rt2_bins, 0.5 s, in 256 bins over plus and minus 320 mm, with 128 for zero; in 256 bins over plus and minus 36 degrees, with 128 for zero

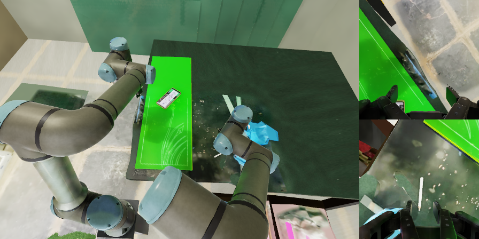R 348 -283 94, 4 -2 -100, 82 57 2, 42. L 609 234 173, 0 0 -100, 57 82 0, 87. Camera -81 -40 989, 54 0 -84, 5 -100 3

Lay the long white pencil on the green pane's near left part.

0 128 128 115 129 132 120 132 122 139 130 128 128 128 0
